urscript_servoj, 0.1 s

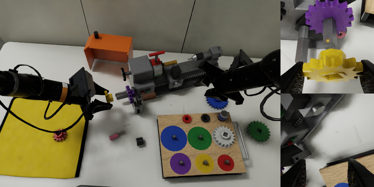R joints -3 93 -60 38 50 -3, 356 -221 166, 29 47 -83, -35 -76 -55, 41. L joints -11 112 -48 89 -48 -46, 334 76 103, 21 -80 -56, -93 -34 14, 53. Camera 6 -54 708, 51 3 -86, 6 -100 0
servoj([-0.0514, 1.6149, -1.0438, 0.6718, 0.8722, -0.0447]) # right
rq_move(150) # right
servoj([-0.1991, 1.9590, -0.8455, 1.5482, -0.8402, -0.8020]) # left
rq_move(119) # left

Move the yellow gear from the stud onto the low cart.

servoj([-0.0314, 1.5225, -0.9938, 0.9274, 0.9692, 0.1114]) # right
rq_move(148) # right
servoj([-0.2075, 1.7937, -0.7996, 1.5902, -0.9124, -0.7242]) # left
rq_move(224) # left
